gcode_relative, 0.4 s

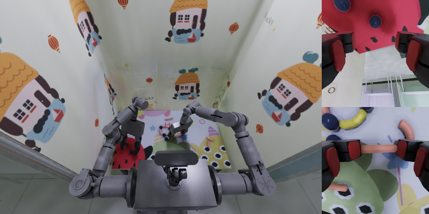R 481 -102 23, 13 6 -99, 39 -92 0, 62. L 324 311 82, -46 20 -87, -44 -90 3, 106. Camera -124 56 1162, 65 -1 -76, -2 -100 0

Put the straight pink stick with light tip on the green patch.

T1 G91 G1 X-1.2 Y-2.4 Z37.6 A0.0 B0.0 C0.0 S50.7
T2 G91 G1 X0.0 Y0.0 Z0.0 A0.0 B0.0 C0.0 S105.8
